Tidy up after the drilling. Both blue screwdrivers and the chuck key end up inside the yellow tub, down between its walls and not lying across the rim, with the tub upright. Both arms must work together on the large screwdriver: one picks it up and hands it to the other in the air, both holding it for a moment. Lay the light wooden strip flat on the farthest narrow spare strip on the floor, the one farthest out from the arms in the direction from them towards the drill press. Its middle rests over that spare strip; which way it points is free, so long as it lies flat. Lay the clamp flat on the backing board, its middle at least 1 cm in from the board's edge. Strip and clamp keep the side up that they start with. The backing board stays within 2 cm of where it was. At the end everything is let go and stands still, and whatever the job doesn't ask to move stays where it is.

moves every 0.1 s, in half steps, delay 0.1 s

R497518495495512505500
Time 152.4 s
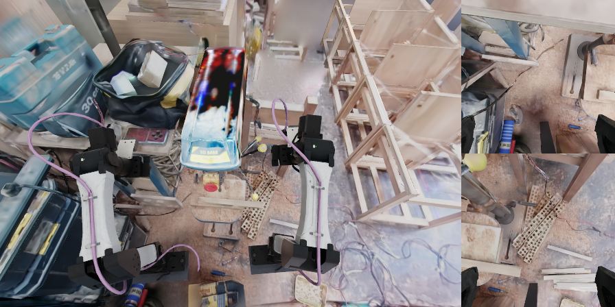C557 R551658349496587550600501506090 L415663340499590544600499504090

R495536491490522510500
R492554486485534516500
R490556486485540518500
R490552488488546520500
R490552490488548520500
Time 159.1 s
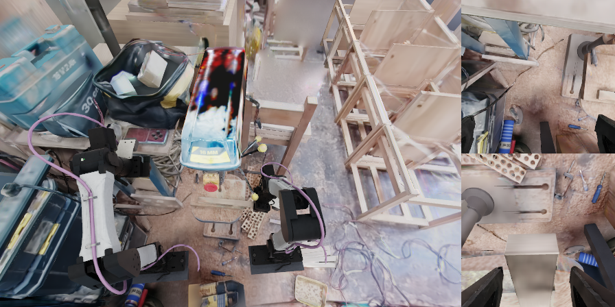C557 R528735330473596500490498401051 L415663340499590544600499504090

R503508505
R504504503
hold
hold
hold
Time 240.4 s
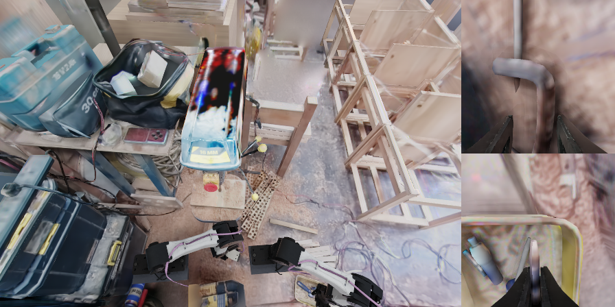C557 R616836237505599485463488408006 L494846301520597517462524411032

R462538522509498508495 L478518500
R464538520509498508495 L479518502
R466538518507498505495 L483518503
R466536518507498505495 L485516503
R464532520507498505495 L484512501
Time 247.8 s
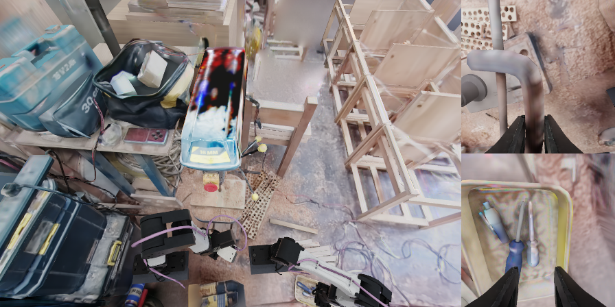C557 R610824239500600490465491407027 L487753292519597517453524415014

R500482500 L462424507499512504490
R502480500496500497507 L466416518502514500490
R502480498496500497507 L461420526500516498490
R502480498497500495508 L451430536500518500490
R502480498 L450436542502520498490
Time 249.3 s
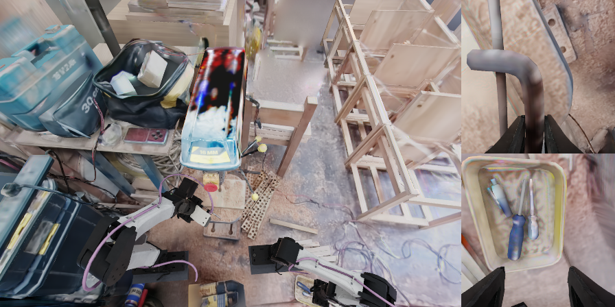C557 R605813242500600490465491407048 L464727327529595515447529420014

R502480500 L511468573502528490490
R500482502 L516472572502526490490
R502486500 L518474546503522492490
R504488499 L522482536501518492490
R504488499 L525488529501514494490
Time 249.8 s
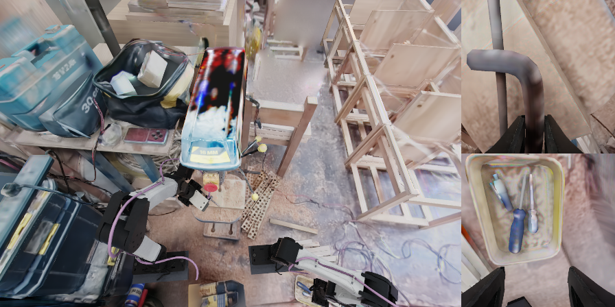C557 R604811243500600490465491407048 L464727339530595512441529424014

R504488499 L525492529499512494490
R506490499 L524494525503510494490
R504492499 L523494518505510495490
R504494499 L523492516505508493490
R506492499 L522492516505508493490
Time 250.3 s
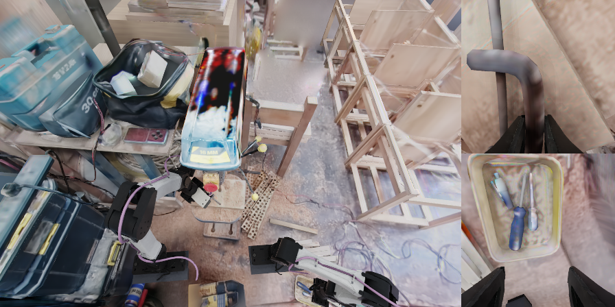C557 R603809243501600490465491407048 L465732342529595509440525424014

R506494499 L520484516507508493490
R506494499 L520484514507508493490
R506496499 L519486509507508493490
R506496499 L515492507505508493490
R507496497 L516492503505508493490
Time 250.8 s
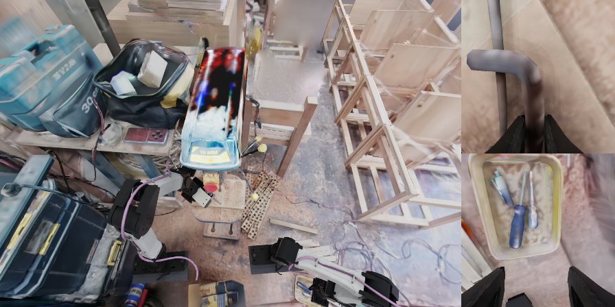C557 R603808243501600490465491407048 L465733344530595510440527424014

R507496497 L514492500503508494518
R507496497 L513492496503508494518
R504498499 L513492494501508494515
L510492490499508496500
L509492485497508495500
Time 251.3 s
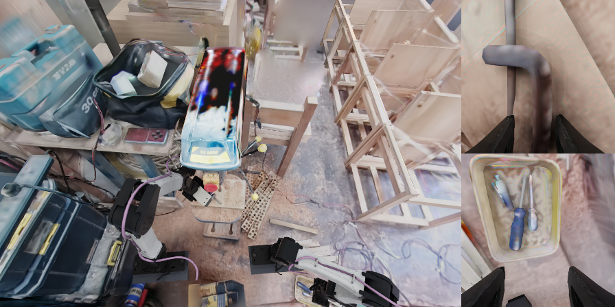C557 R604808243502599490465491407048 L466733345531594513440530426030

L509494485496506497500
L506494487498506498500
L504494491
L501494494
L499494496
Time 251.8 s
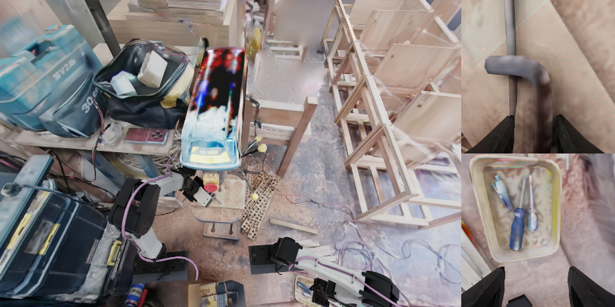C557 R604808243502599490464491407048 L467733344533594511438530427030

L498494498
L500496500
hold
hold
hold
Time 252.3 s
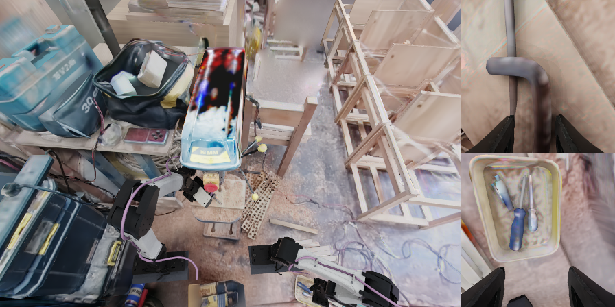C557 R604808243502599490464491407048 L467732343533594511438530427030

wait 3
L501486504
L501472504
L501452506
L504432511
L491428505505498495505
L475434490504496491505
L466442463501494492510
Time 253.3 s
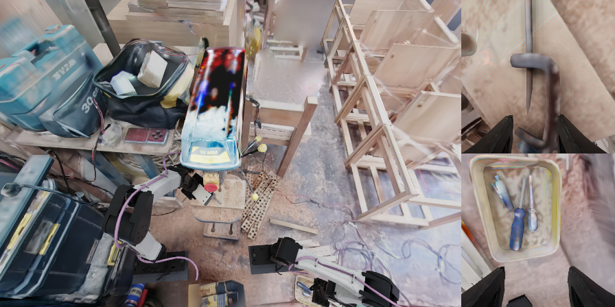C557 R604808243502599490464491407048 L467720343535592515439535428036

L459450448499494494507
L467450437496496499511
L474446439495498503507
L479446446495498507506
L481452448492496509500
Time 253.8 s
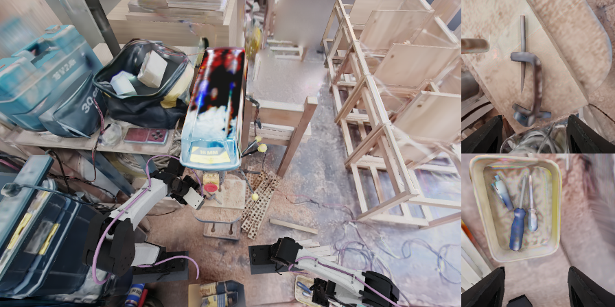C557 R604808243502599490464491407048 L462708333536591517441537428049

L481458458494496511500
L484458467494496511500
L487468483496494509500
L489480496499494508500
L491490503499494506500
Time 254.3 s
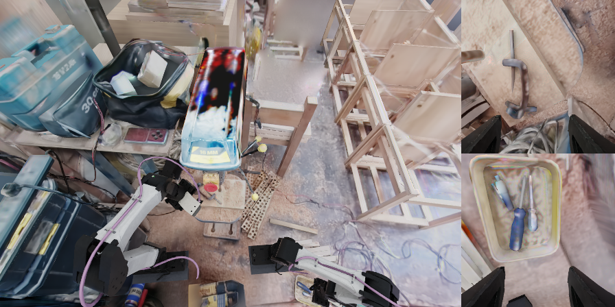C557 R604808243502599490464491407048 L460703327533593515440533427050

L493492507499494504500
L494492511501494504500
L494490511502494502500
L496492511
L497496508
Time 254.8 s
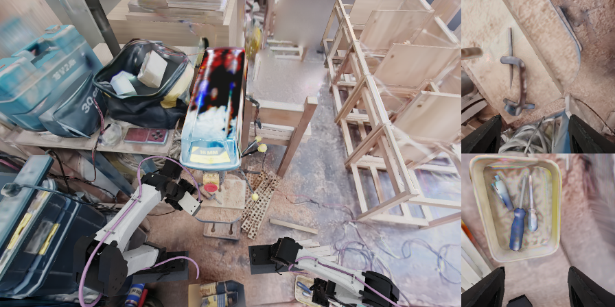C557 R604808243502599490464491407048 L460702328532593515441533426050

L497500506
hold
hold
hold
hold
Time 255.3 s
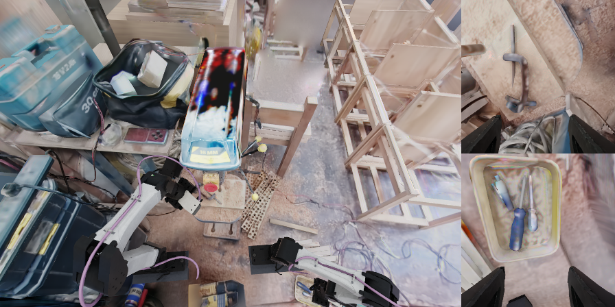C557 R604808243502599490464491407048 L460702328531594515441532426050

hold
hold
hold
hold
hold
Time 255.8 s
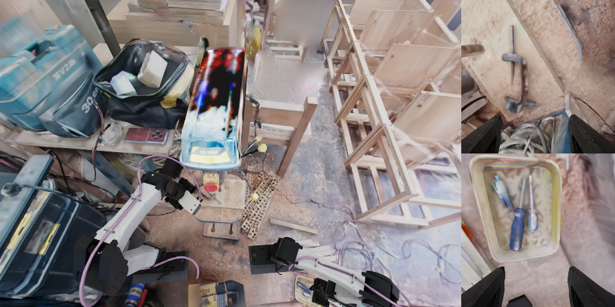C557 R604808243502599490464491407048 L460702328531594515441532426050

hold
hold
hold
hold
hold
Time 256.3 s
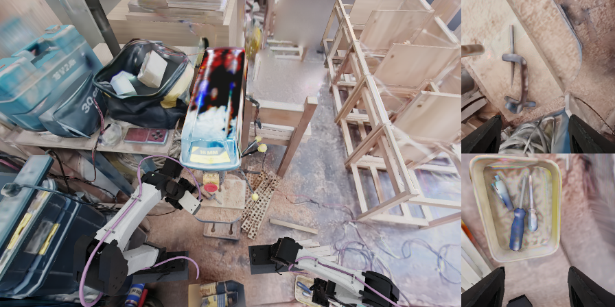C557 R604808243502599490464491407048 L460702328531594515441532426050

hold
hold
hold
hold
hold
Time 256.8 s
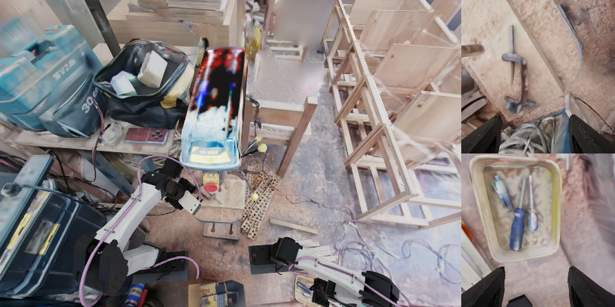C557 R604808243502599490464491407048 L460702328531594515441532426050

done
